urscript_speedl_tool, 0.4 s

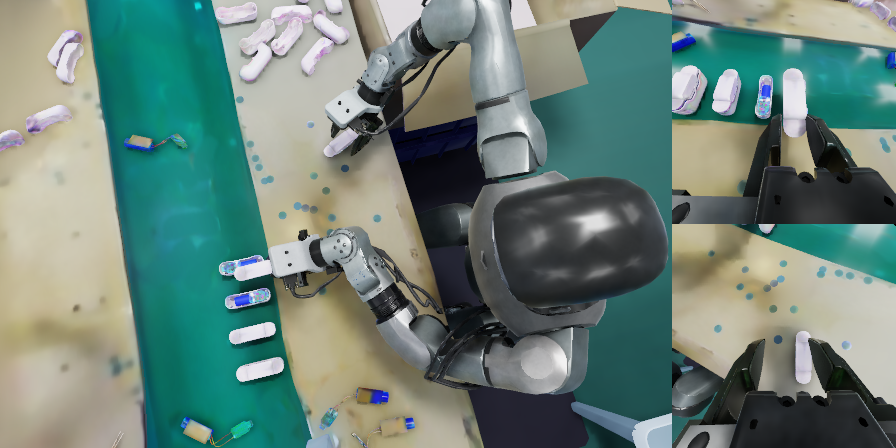R 17 786 339, -41 78 -47, -66 10 74, 48. L -114 790 98, -80 59 -12, -23 -11 97, 25. Camera 864, 0 98 22, 100 0 0

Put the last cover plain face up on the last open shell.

speedl(in_tool([-0.044, 0.026, -0.015, -0.10, 0.00, -0.04]), a=5) # right
rq_move(100) # right
speedl(in_tool([0.002, 0.003, 0.017, 0.07, -0.10, 0.12]), a=5) # left
rq_move(255) # left
